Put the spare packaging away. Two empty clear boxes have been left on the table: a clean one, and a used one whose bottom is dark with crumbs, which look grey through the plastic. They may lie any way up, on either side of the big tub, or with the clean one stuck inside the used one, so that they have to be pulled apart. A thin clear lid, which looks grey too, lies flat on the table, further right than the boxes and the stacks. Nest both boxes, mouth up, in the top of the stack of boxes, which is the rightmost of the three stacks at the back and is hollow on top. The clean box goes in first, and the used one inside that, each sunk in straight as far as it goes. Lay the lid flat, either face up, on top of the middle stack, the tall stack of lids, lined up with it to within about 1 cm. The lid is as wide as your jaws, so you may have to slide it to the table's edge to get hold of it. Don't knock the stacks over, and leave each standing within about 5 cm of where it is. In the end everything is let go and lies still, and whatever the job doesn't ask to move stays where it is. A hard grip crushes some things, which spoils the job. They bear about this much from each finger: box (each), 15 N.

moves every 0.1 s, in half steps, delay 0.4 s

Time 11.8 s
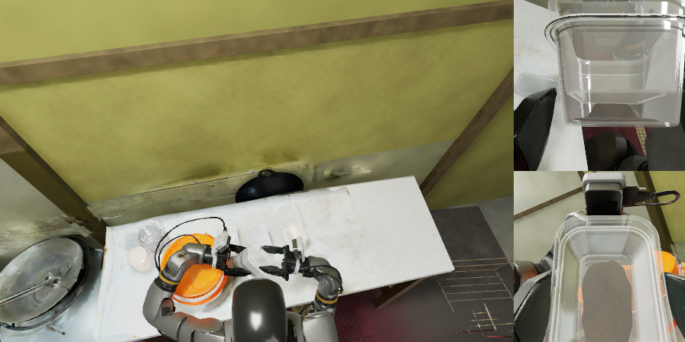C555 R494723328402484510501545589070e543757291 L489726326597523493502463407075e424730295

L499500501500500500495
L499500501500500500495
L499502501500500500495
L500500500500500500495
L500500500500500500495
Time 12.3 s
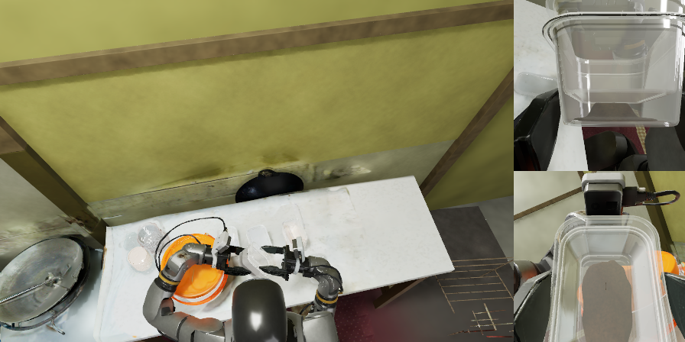C555 R494723328402484510501545589070e543757291 L489726326597523493502463407065e424730295

L500500500500500500495
R500500500500500500506 L500502500500500500495
R501500501 L499502499500500500506
R504498502 L497502500
R504498502 L497502500
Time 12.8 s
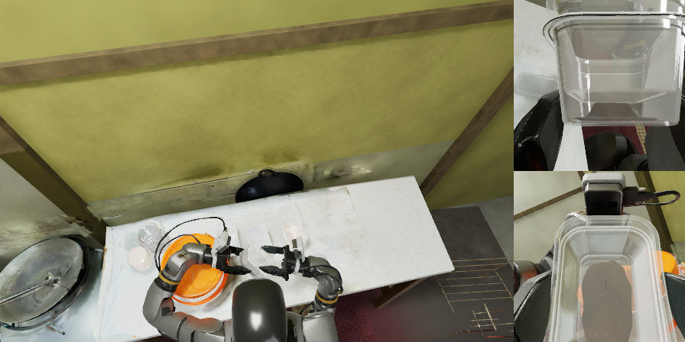C555 R494723328402484510501545589070e543757291 L489726326597523493502463407060e424730295

R506496500 L496504498
R507496502 L493504498
R511492503e521494502 L489506497
R515490508e527492503 L486510497
R521484511 L480514496
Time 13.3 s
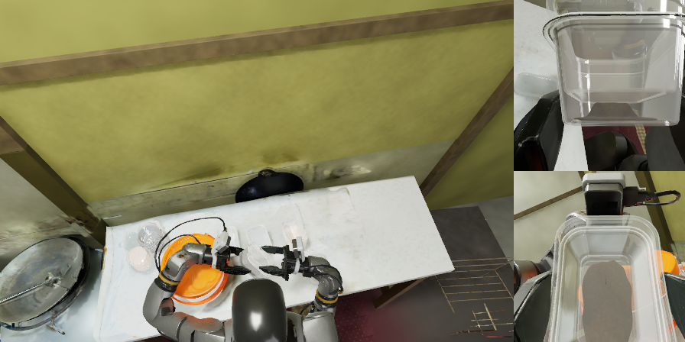C555 R493723328402484509501545589070e544757292 L489726326597523493502463407059e424730295

R522480512 L478518496
R521480508 L479514495
R521484508 L480512496
R515490505e520492504 L487504498
R508496503e516494499 L494500500
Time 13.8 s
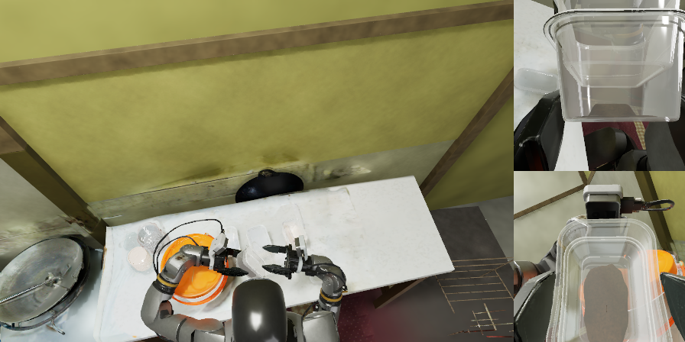C555 R496722328402485509501545589069e547756292 L486728325597523493502463407059e423731292

R504496502
R501496501
hold
hold
R513498505497510497500
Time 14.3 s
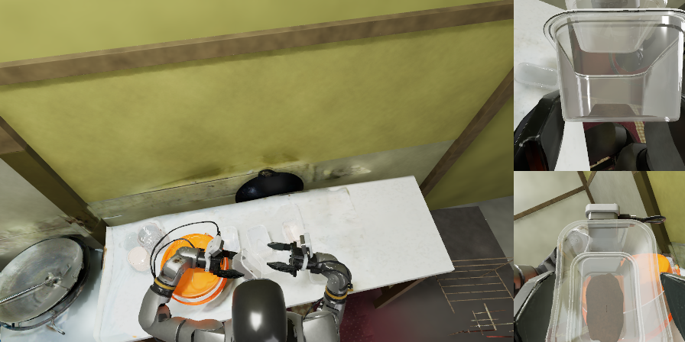C555 R499719329402484509501545589069e550755294 L483730324597523493502463407059e422731290

R524500508497518494500
R535504512495528488500
R540508517495536486500
R539512524492538480500e544488474
R537516529491538478500e555480469
R532516538490536477500
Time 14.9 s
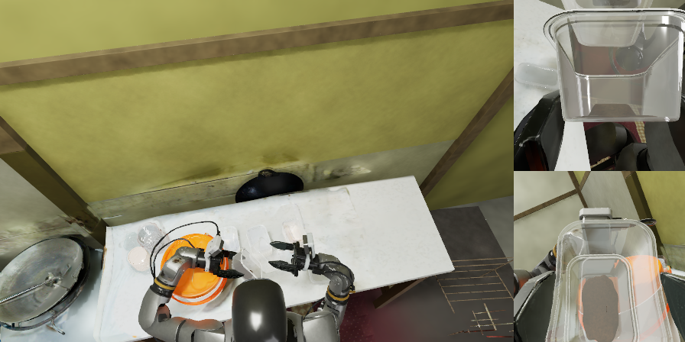C555 R501719331402486516508546588069e552754293 L483730324597523493502463407059e422731290

R528516545490534477500
R531530558486536467500
R536542570482538462500e543458512
R540556583481540458500e540454520
R542562591481542455500
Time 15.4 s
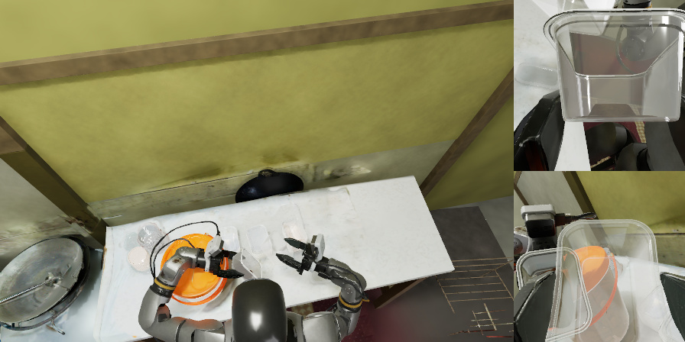C555 R510724338410505544540547578069e560751290 L483730324597523493502463407059e422731290

R545570597482544451500
R552580599481544447500
R550582584484538450500
R546582569487532450500
R536568546491524457500
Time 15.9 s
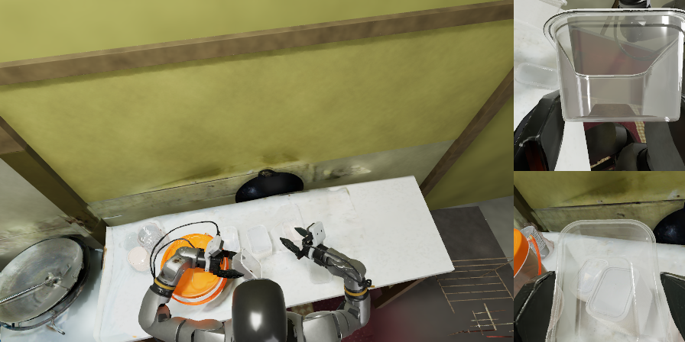C555 R518735354432537563573538557069e567743294 L483730324597523493502463407059e422731290

R525554531493518466500
R518530516497512481500e500494508
R512508510500506492500e503492503
R508492509
R503490506
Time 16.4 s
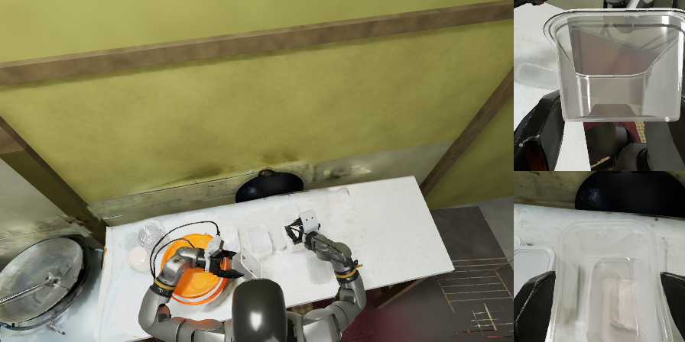C555 R526751368463562569592514536069e565739303 L483730324597523493502463407059e422731290

R505490506
R505488506
R505488506
R504490504
R503494503
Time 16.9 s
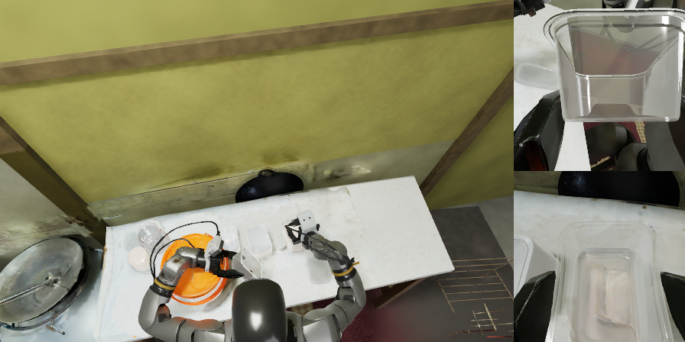C555 R528755369470566569594508533069e565738304 L483730324597523493502463407059e422731290

hold
hold
hold
hold
R496514501500502497500
R493526504500504494500
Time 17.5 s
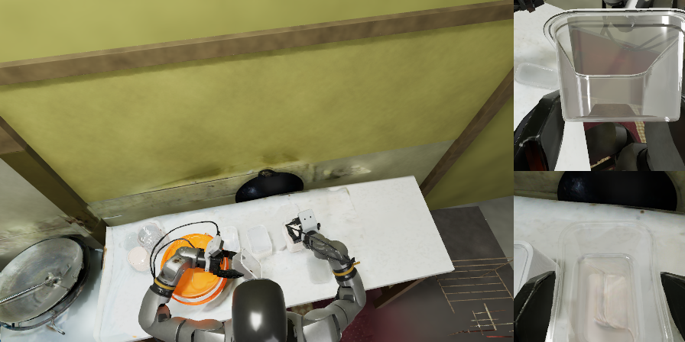C555 R528754370470565570594508533069e565738304 L483730324597523493502463407059e422731290

R491536502500504494500
R496538501
R497536500
R494534500
R496536498
R496536498
R496526498
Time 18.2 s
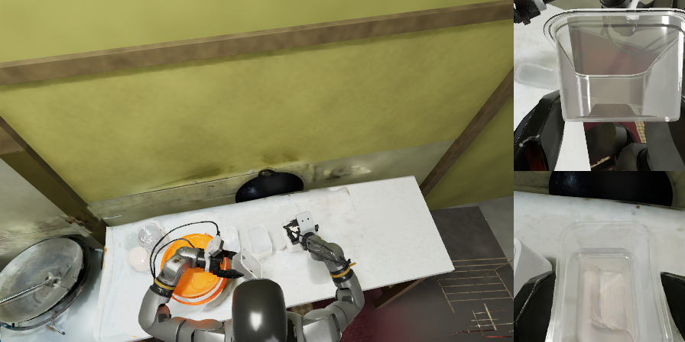C555 R528758371474565571595505530069e564740303 L483730324597523493502463407059e422731290

R496514498
R496508498
R497508497
R497508497
R497506497
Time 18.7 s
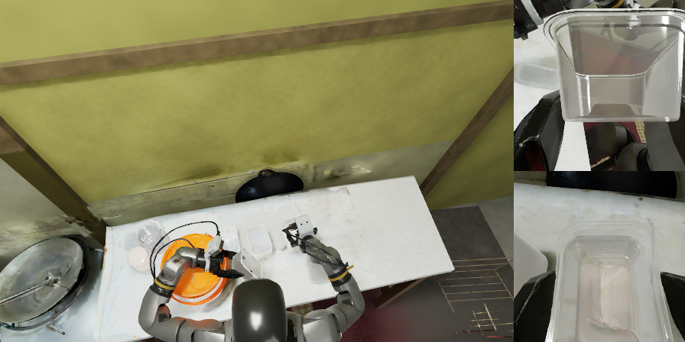C555 R528764371474565572595505531069e564742301 L483730324597523493502463407059e422731290

R497504497
R499504499
hold
hold
hold
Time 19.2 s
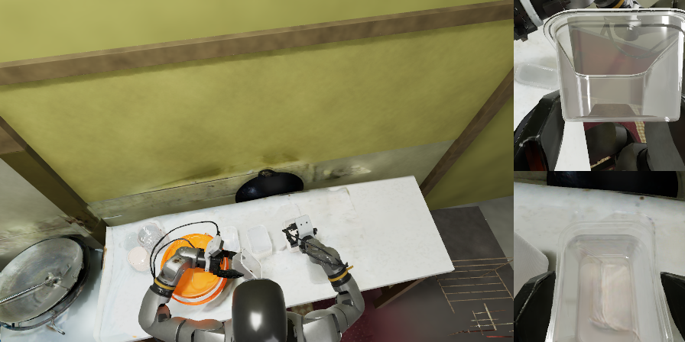C555 R528765371474565571595505531069e564742300 L483730324597523493502463407059e422731290

hold
R500500500500500500514
R500500500500500500513
R500500500500500500509
hold
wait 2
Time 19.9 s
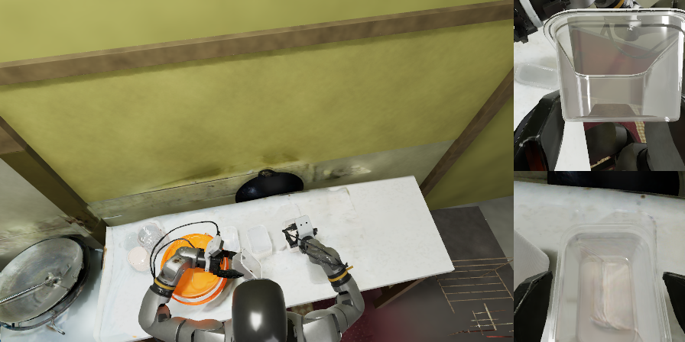C555 R528765371474565571595505531077e564742300 L483730324597523493502463407059e422731290

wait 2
R502486493
R505474485
R505458473501494507500
R507450466501488513500
R492446459504478526500
R472444452507468537500
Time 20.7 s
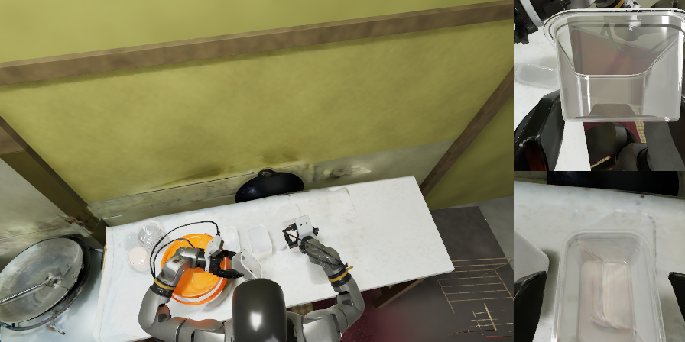C555 R528764370473565571595505531081e564742300 L483730324597523493502463407059e422731290

R457440444511460544500
R450432440513458547500
R442430431513454550500
R440430425515452552500
R436430418514450554500
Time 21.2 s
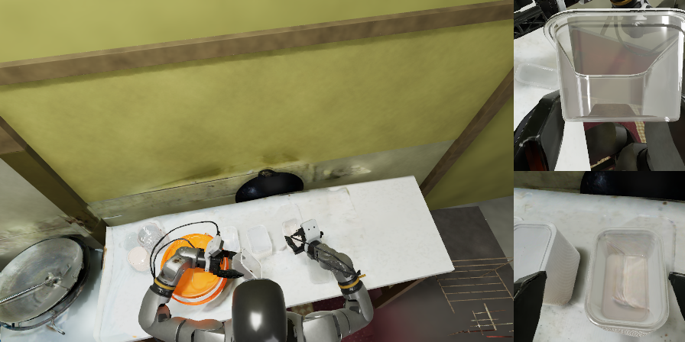C555 R526755362454559567588520543081e569741294 L483730324597523493502463407059e422731290

R439432415514452554500
R439438415515452552500
R437442414515452552500
R434460422513454547500
R433474429511456542500
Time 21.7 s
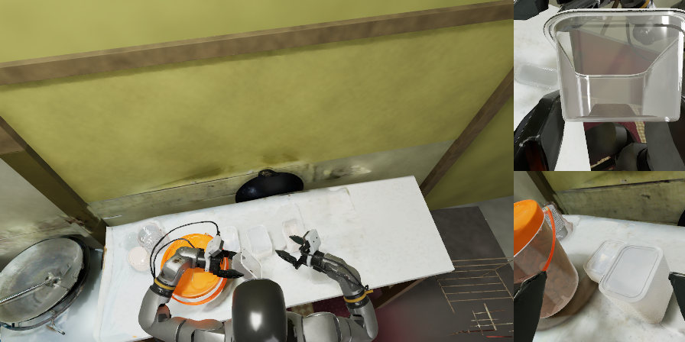C555 R513743347420532550559543568081e570743285 L483730324597523493502463407059e422731290

R439490450510466529500
R446498468508474520500
R468504483504486510500
R484504488501492504500
R493502493
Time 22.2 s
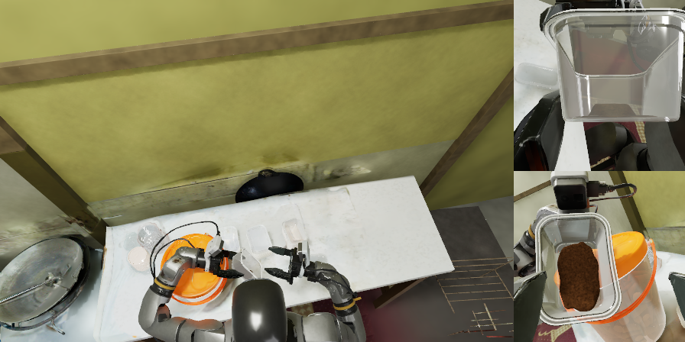C555 R498731329402491519512548587081e563750281 L483730324597523493502463407059e422731290

R496502493
R497500494
R497500494
R497500494
R499500496
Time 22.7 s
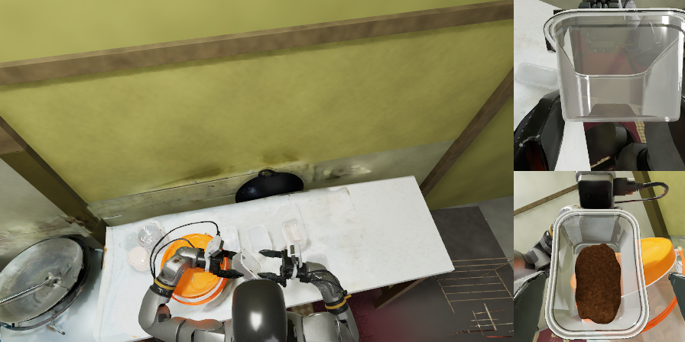C555 R492730327402485511503545589081e559753282 L483730324597523493502463407059e422731290

hold
hold
hold
hold
R496498496500502506500
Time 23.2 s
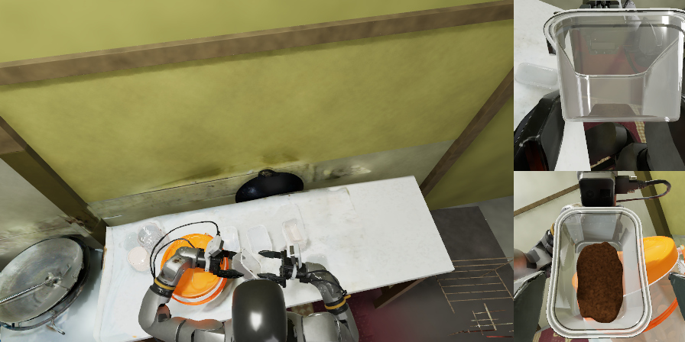C555 R492731326402484510502545589081e559753281 L483730324597523493502463407059e422731290

R490496492501504510500
R482496495502504509500
R477496499
R474498504
R473498503
R473500503
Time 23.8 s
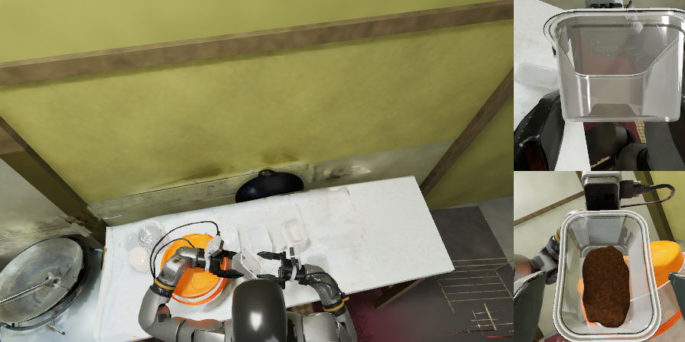C555 R491730325403479511500546589081e558754280 L483730324597523493502463407059e422731290

R472500502
R480500502
R490502501
R496504501
R497504500
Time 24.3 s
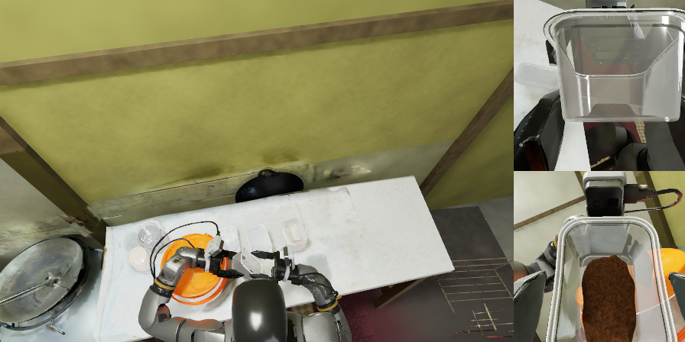C555 R486728325403478512500545589081e554755282 L483730324597523493502463407059e422731290

R497504500
hold
hold
hold
R499500501501500499495
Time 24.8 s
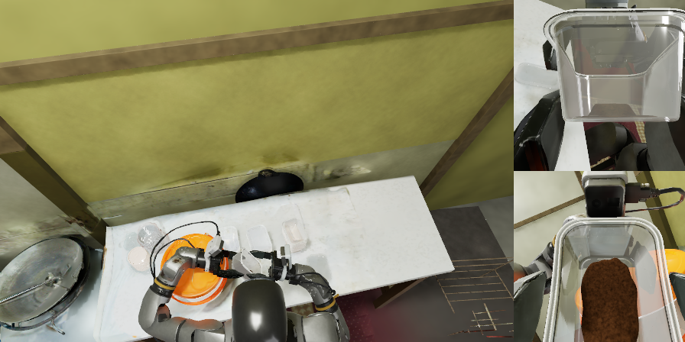C555 R484728325403478512500545589081e553756283 L483730324597523493502463407059e422731290

R499500501501500499495
R500500500500500500495
R500500500500500500495
R500500500500500500495
R500500500500500500495
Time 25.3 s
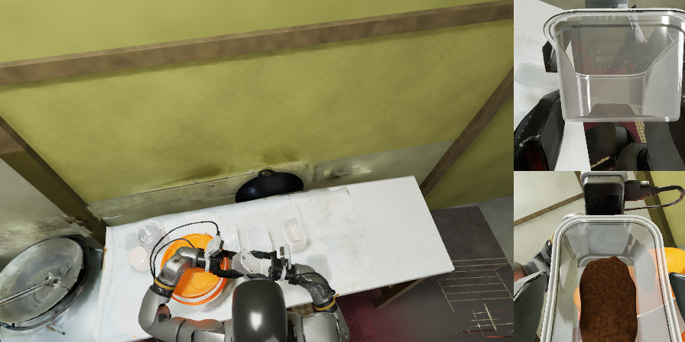C555 R484729325403479512501545589080e553756283 L483730324597523493502463407059e422731290

R500500500500500500495
R500500500500500500495
R500500500500500500495
R500500500500500500495 L500500500500500500524
R500500500500500500508 L500500500500500500524
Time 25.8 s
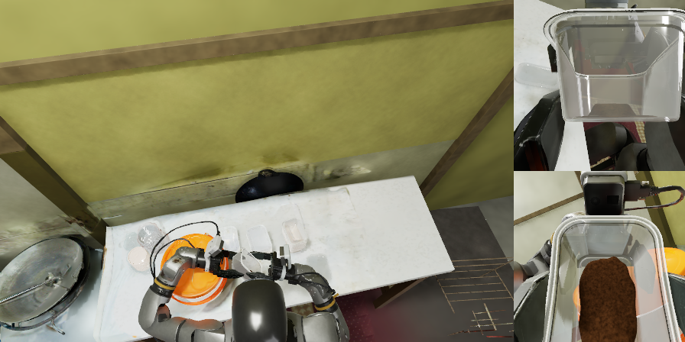C555 R484729326403479512501545589071e553756283 L483730324597523493502463407059e422731290

L500500500500500500514
hold
hold
hold
hold
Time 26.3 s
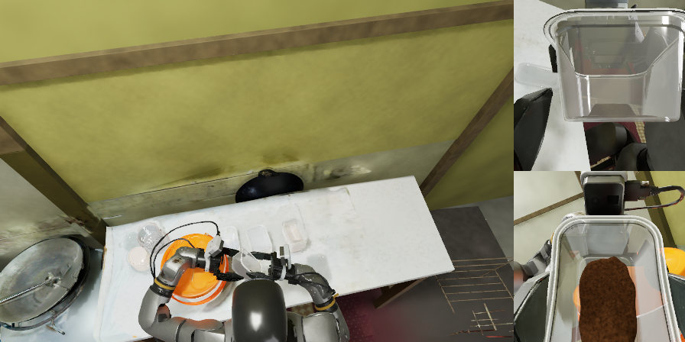C555 R484729326403479512501545589070e553756283 L483730324597523493502463407080e422731290

L483498502
L467494503
R506506513498506491500 L443488512504494502500
R512510525496514484500 L428482517508488500500
R523516544494524473500 L424468547523470501500
R531520558492530467500 L429454573537456502500
R539528567489536458500 L429442594545448502500
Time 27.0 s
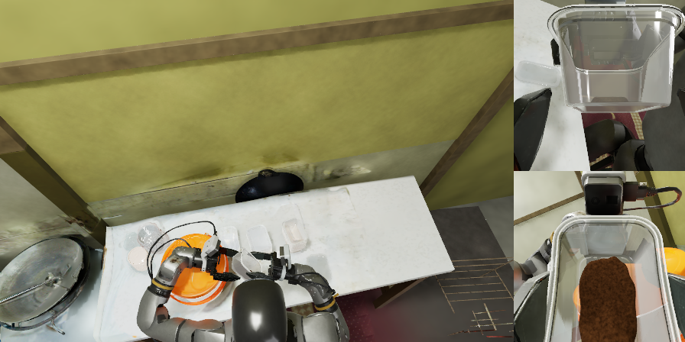C555 R484729326403480512502545589070e554756283 L480730324597523493502463407081e421729288

R543530571489540456500 L426438603545444502500
R546530572489540456500 L430442596542448502500
R546530572491540457500 L435446586540452502500
R548532567489538458500 L449458568531462501500
R548532565489538458500 L458464555524470503500
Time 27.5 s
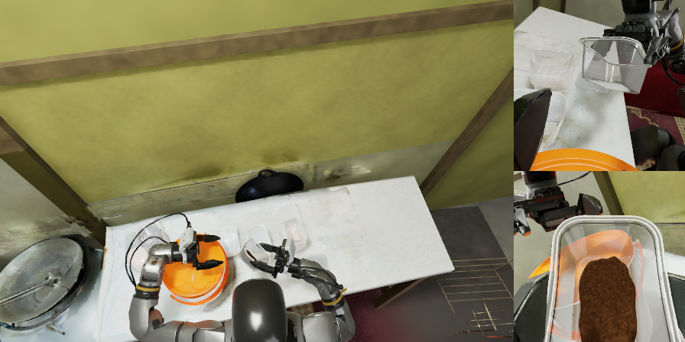C555 R490734337405505532530546584070e558753288 L464722336595522523527482405081e419726285

R550530560491538460500 L476480530513482502500
R550530558492536461500 L488492514506492500500
R550530555490534463500 L498498504
R548526553490534463500
R546522547489532464500
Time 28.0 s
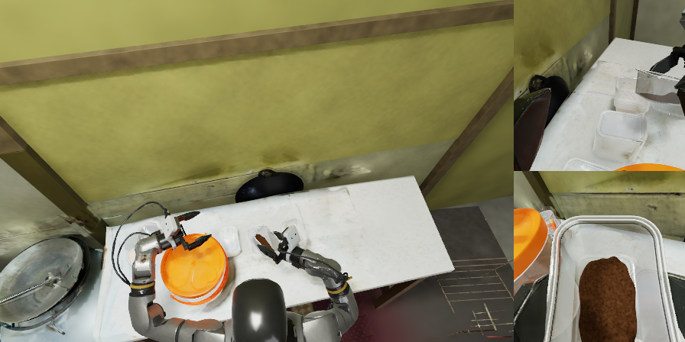C555 R498741350422533553562536569070e560748296 L454713350584514552553503415081e420725287

R546520542489532467500
R542516535489528470500
R538512527490524474500
R530506521491518481500
R526502517492516485500
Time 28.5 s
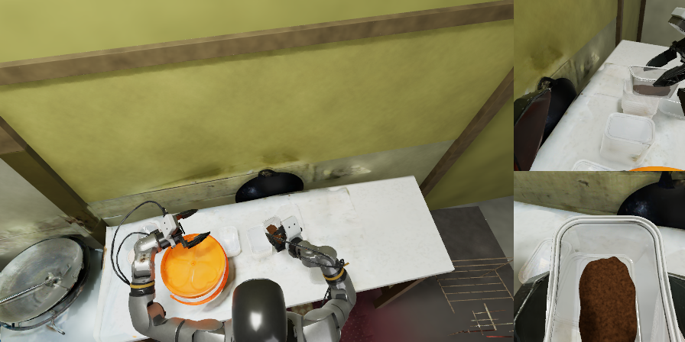C555 R509747363452556567586516547070e559742306 L453712352582513555555504417081e420725288

R516496512496510493500
R510494508500506497500
R507492507
R507490507
R507490507
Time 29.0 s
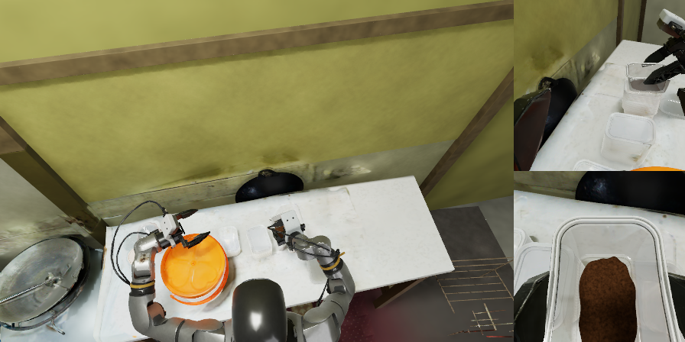C555 R515750367471567568594505535070e558737311 L453712352582513556556505417081e420725288

R505490506
R505490506
R505492506
R503494503
R501498501
R501498501
R501500501
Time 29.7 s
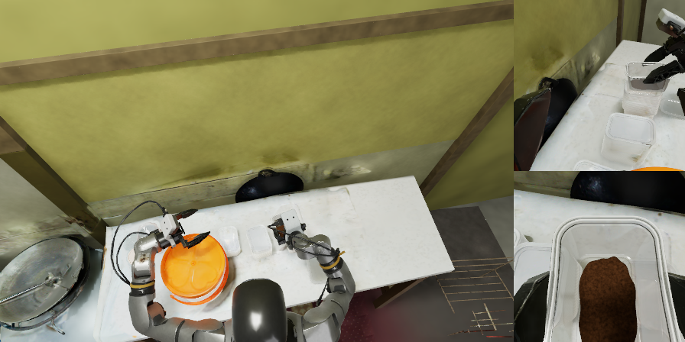C555 R516750367474568568594503533070e558737312 L453712352582513556556505417081e420725288

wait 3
R514504506
R531508513499502501500
R546514518
R550516519498504504500
R545512516
R536510513
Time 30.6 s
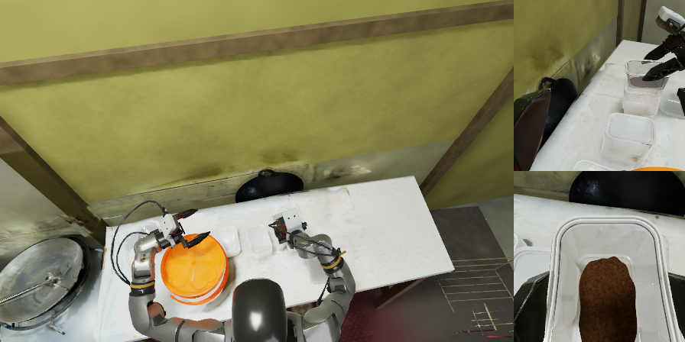C555 R517749368474567569595504532070e558736312 L453712352582513556556505417081e420725288

R520514507
R508522503e513500485
R501526501e511504485
R499528499
R496528498
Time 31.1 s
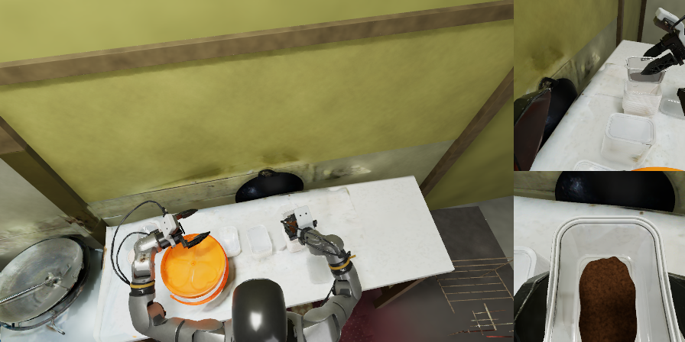C555 R526752371474567569595506531070e562736308 L453712352582513556556505417081e420725288

R497528500
R497528500
R496530498
R496528498
R496528498
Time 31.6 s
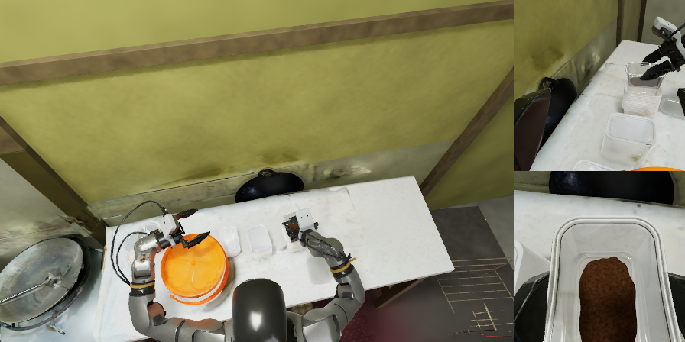C555 R528757372474568569595506530070e564737306 L453712352582513556556505417081e420725288

R496518498
R496512498
R496506498
R497506497
R497506497
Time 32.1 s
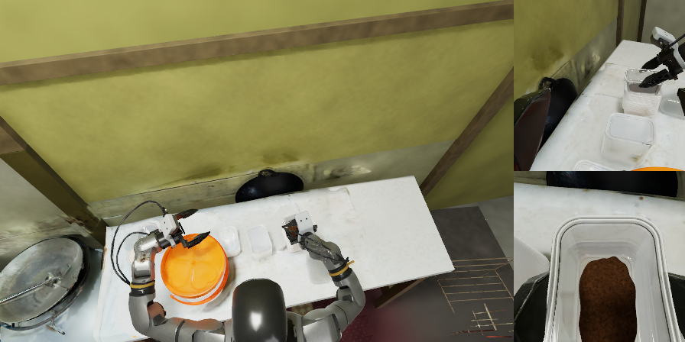C555 R528763372474567569595505530070e564739303 L453712352582513556556505417081e420725288

R497504497
R497502497
hold
hold
hold
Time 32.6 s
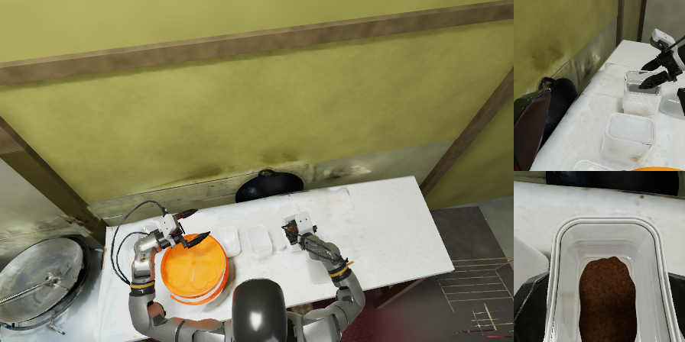C555 R528764372474567569595506530070e564740303 L453712352582513556556505417081e420725288

hold
hold
R500500500500500500514
R500500500500500500512
R500500500500500500508
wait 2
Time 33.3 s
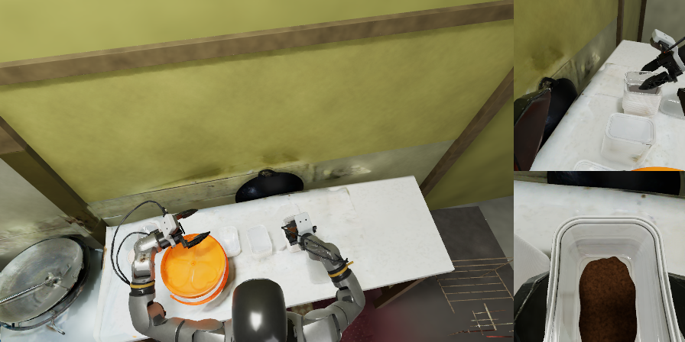C555 R527764372474567569595506530072e564740303 L453712352582513556556505417081e420725288

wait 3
R502488493
R506476486
R508466479502494496500
R510464478506488492500
R504476480509474483500
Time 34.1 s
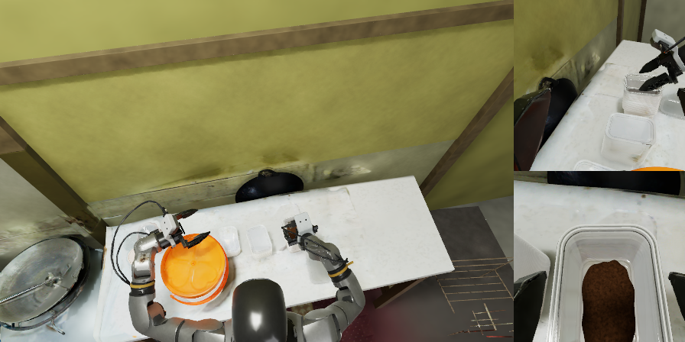C555 R527764372474567569595506530081e564740303 L453712352582513556556505417081e420725288

R498488483514464477500
R494498484517456468500
R487502480520450468500
R484506477520446466500
R483508472520444466500
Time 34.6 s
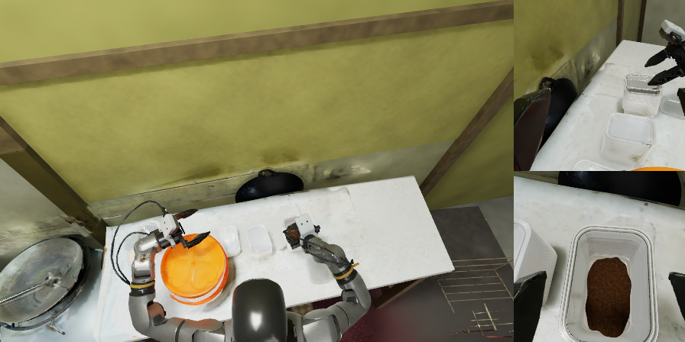C555 R528758368470566569591499540081e568736302 L453712352582513556556505417081e420725288

R483510472521442464500
R484514471520440463500
R487516471520440463500
R489518470519440461500
R491518473522440461500
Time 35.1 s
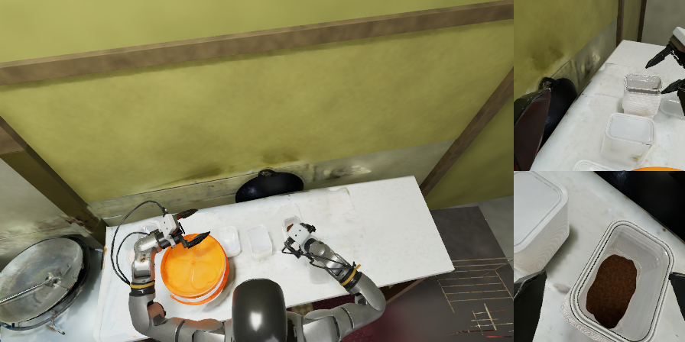C555 R525758363461566564569475568081e574729298 L453712352582513556556505417081e420725288

R494520473520442460500
R501524475522444459500
R503526476520444457500e500496500
R508532476520444457500e499500501
R510532478520444457500
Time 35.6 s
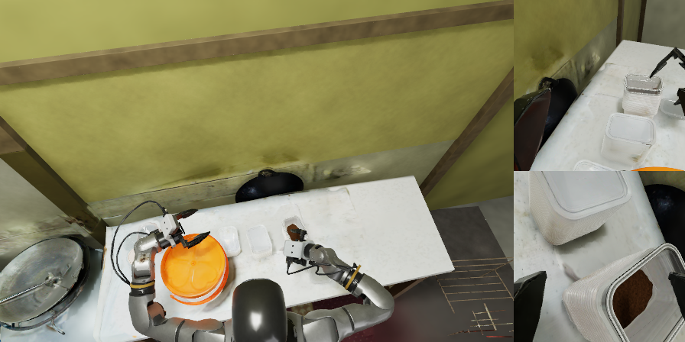C555 R521762356452569553524452584081e576722296 L453712352582513556556505417081e420725288

R517538477519444456500
R521538481519446453500
R531542483519448453500
R538542485519448453500
R547544489521448451500
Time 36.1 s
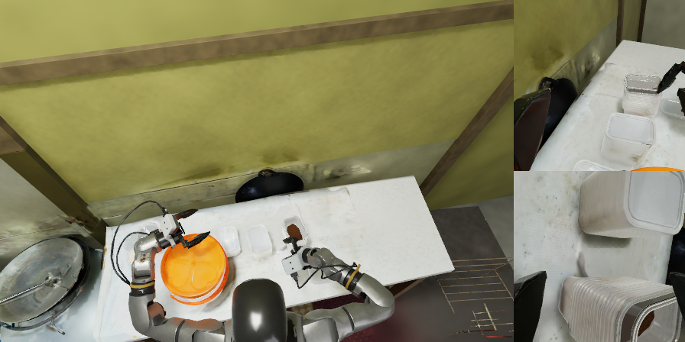C555 R519768349452577542467440573081e577720296 L453712352582513556556505417081e420725288

R557544497519448450500
R566544504521450449500
R573542509521452449500
R580538514519452450500
R585532520519454450500
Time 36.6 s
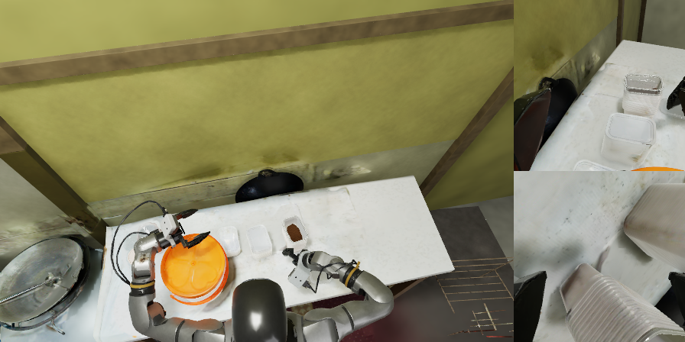C555 R523775345461585537428447545081e576719298 L453712352582513556556505417081e420725288

R584526521518460454500
R580520522516466458500
R566512521514474468500
R554508518511480474500
R538504512506490483500
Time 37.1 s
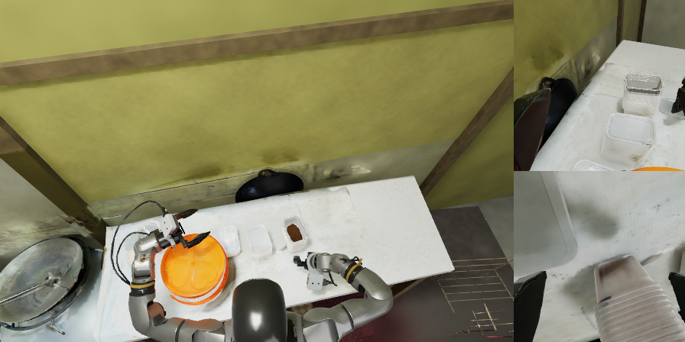C555 R536783346478590538404474505081e576718299 L453712352582513556556505417081e420725288

R524500508503498492500
R517498506
R514498506
R515498505
R515498505
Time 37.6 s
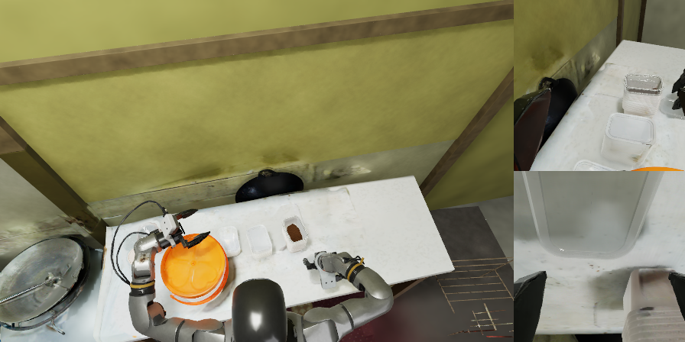C555 R547787349488590543402495483081e576717300 L453712352582513556556505417081e420725288

R510498505
R506498503
hold
hold
hold
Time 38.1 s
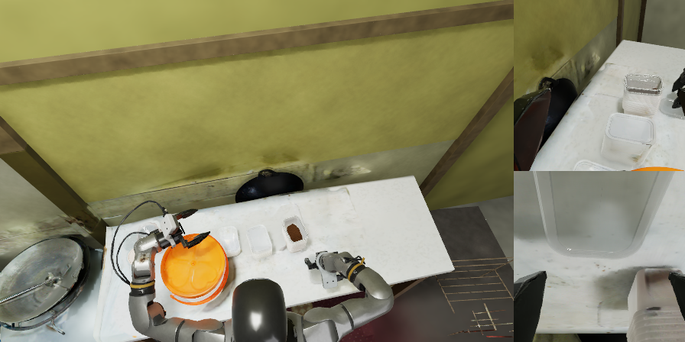C555 R549787350489590543402496483081e576717299 L453712352582513556556505417081e420725288

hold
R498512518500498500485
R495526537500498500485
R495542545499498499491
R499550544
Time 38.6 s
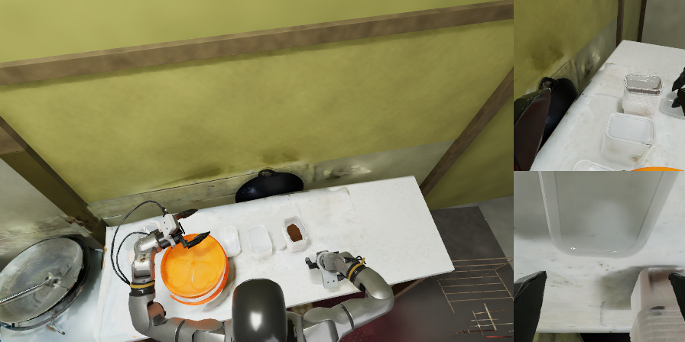C555 R549787350490589543401497483081e575718300 L453712352582513556556505417081e420725288

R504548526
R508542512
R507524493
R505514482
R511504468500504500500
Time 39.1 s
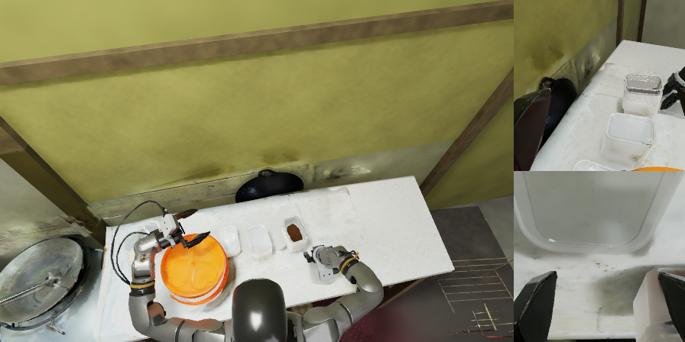C555 R547792357488589544402495482067e572723305 L453712352582513556556505417081e420725288

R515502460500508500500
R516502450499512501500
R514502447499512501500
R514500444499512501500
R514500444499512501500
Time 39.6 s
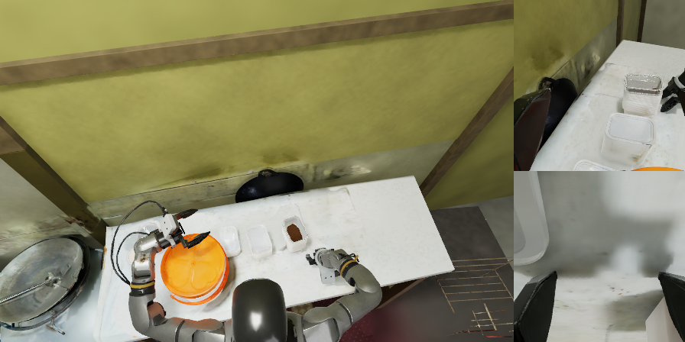C555 R551797356490589544401497484067e572725304 L453712352582513556556505417081e420725288

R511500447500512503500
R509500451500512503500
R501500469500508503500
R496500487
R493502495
